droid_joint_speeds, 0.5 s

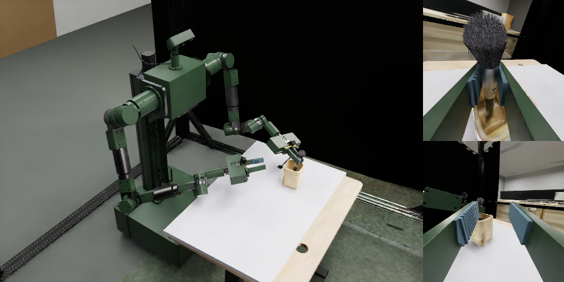R joints 115 -75 -119 -97 69 14 -40, 622 -73 170, 74 65 18, 66 -75 1, 43. L joints -105 -99 130 -109 22 55 -31, 726 93 134, 90 -35 -27, -31 -94 17, 19. Torso joints 543. Base. Head 0 49. Camera 1302 -1373 1285, -49 67 -56, 81 59 0

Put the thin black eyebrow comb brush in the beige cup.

[0.00, 0.00, 0.00, 0.00, 0.00, 0.00, 0.00, 0.49, 0.00, 0.00, 0.00, 0.00, 0.00, 0.00, 0.00, 0.61, 0.000, 0.000, 0.000, 0.000, 0.00, 0.00]
